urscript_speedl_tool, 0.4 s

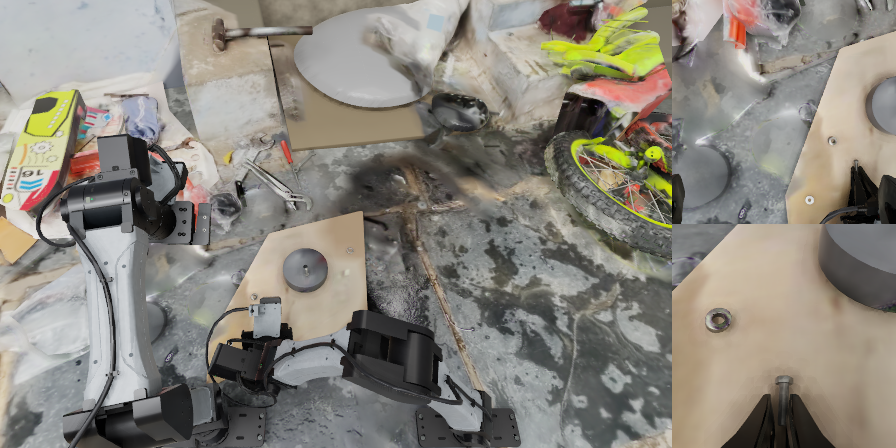R -124 887 348, -7 55 83, 100 2 8, 9. L -259 603 403, -1 88 47, 100 0 1, 98. Camera 907, 2 82 57, 100 -3 0

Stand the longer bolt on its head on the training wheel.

speedl(in_tool([0.002, -0.003, 0.000, 0.02, 0.02, 0.02]), a=5) # right
rq_move(255) # right
speedl(in_tool([0.000, 0.000, 0.000, 0.00, 0.00, 0.00]), a=5) # left
rq_move(0) # left
